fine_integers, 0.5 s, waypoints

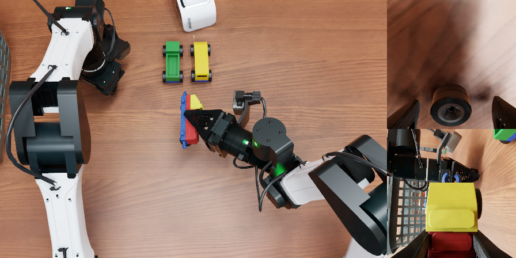R 326 40 114, 54 82 -18, -1 -21 -98, 31. L 451 241 18, -3 1 -100, -53 -85 1, 55. Camera 24 60 916, 33 -3 -94, -4 -100 2
32635,3957,11429,-17317,4145,-4968,3140,45143,24119,1817,30185,-8596,-492,5510

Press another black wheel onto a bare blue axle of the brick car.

32624,3950,11400,-17323,4149,-4964,0,45350,24210,2499,30240,-8541,-220,5592
